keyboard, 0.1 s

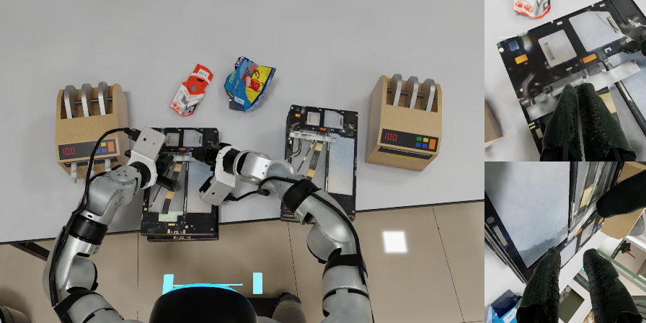R -83 841 382, -67 61 43, -67 -74 2, 18. L -156 852 376, 30 72 62, 90 0 -44, 0. Camera 944, 1 92 40, 100 -1 0

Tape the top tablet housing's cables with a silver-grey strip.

R> d3 r3 s2 k3 e3 j3 L> a1 f2 s1
